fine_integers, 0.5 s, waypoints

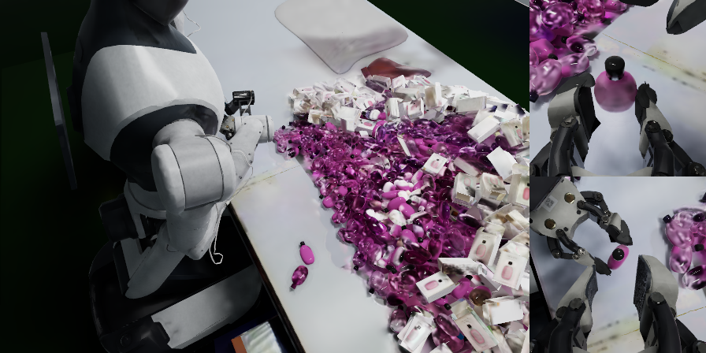R 257 116 151, 23 67 -70, 95 -32 0, 36. L 263 143 75, 54 -80 -25, -83 -56 0, 37. Camera -25 -573 919, 25 52 -82, 90 -45 0
25670,11558,15123,-20710,-14774,-8636,3563,26268,14324,7499,18639,-9865,14490,3691

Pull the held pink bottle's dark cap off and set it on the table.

26619,13355,12054,-19140,-16357,-7953,3517,26342,14300,7614,18598,-9810,14535,0
